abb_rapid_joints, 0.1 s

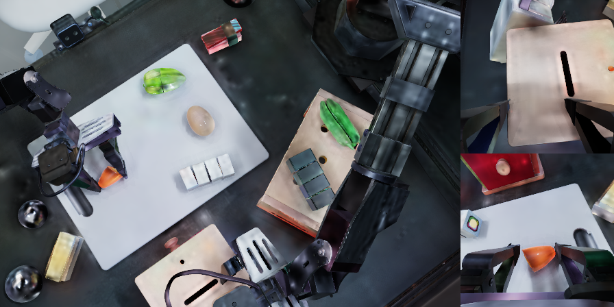R joints 26 28 13 -41 75 151, -32 -84 34, 70 1 -71, -17 -97 -18, 46. L joints 36 20 4 -35 40 63, 249 -11 123, -3 -61 -79, -100 9 -4, 57. Camera 164 30 794, -15 11 -98, 57 82 1
T_ROB_R: MoveAbsJ [25.6,27.8,12.9,-41.3,75.4,150.7], vmax, fine, tool0;
T_ROB_R: g_MoveTo 45.7;
T_ROB_L: MoveAbsJ [36.0,19.6,3.9,-34.7,40.1,62.7], vmax, fine, tool0;
T_ROB_L: g_MoveTo 57.3;

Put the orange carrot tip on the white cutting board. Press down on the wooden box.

T_ROB_R: MoveAbsJ [25.8,29.2,13.6,-41.1,75.6,150.7], vmax, fine, tool0;
T_ROB_R: g_MoveTo 62.4;
T_ROB_L: MoveAbsJ [36.0,20.5,4.6,-34.4,40.5,63.3], vmax, fine, tool0;
T_ROB_L: g_MoveTo 57.5;
